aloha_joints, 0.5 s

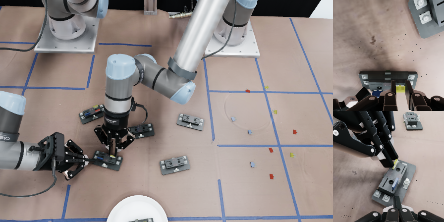R joints 78 -51 95 -110 -48 -123, 617 -187 20, -15 72 -68, 98 20 0, 0. L joints -123 -130 -97 -13 99 165, 590 -112 36, 48 -13 -87, 26 97 0, 16. Camera 871 14 798, -50 6 -86, 2 100 6
[-2.139, -2.274, -1.692, -0.230, 1.725, 2.879, 0.18, 1.359, -0.898, 1.650, -1.926, -0.835, -2.150, 0.00]

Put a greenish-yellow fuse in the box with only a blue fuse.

[-2.139, -2.274, -1.692, -0.230, 1.725, 2.879, 0.36, 1.359, -0.898, 1.650, -1.926, -0.835, -2.150, 0.00]
